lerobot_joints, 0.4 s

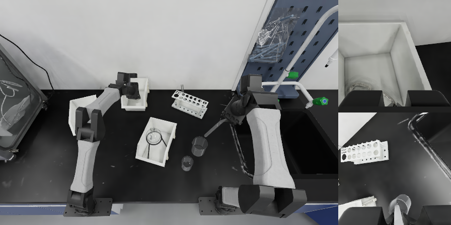R joints -7 76 90 -71 -3 31, 282 -295 264, 54 0 -84, -51 -80 -32, 12. L joints -12 143 127 -28 12 -6, 604 129 67, 65 -35 -67, -27 -94 22, 5. Camera -112 -64 812, 62 0 -78, -1 -100 0
{"right_j1.pos": -7.1, "right_j2.pos": 76.5, "right_j3.pos": 90.5, "right_j4.pos": -71.4, "right_j5.pos": -3.3, "right_j6.pos": 31.1, "right_grip.pos": 16, "left_j1.pos": -11.6, "left_j2.pos": 142.6, "left_j3.pos": 126.7, "left_j4.pos": -27.6, "left_j5.pos": 12.2, "left_j6.pos": -6.1, "left_grip.pos": 7}

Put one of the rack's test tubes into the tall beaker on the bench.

{"right_j1.pos": -7.2, "right_j2.pos": 77.5, "right_j3.pos": 90.3, "right_j4.pos": -73.0, "right_j5.pos": -3.9, "right_j6.pos": 29.5, "right_grip.pos": 0, "left_j1.pos": -11.2, "left_j2.pos": 146.2, "left_j3.pos": 129.8, "left_j4.pos": -24.0, "left_j5.pos": 13.7, "left_j6.pos": -5.7, "left_grip.pos": 0}
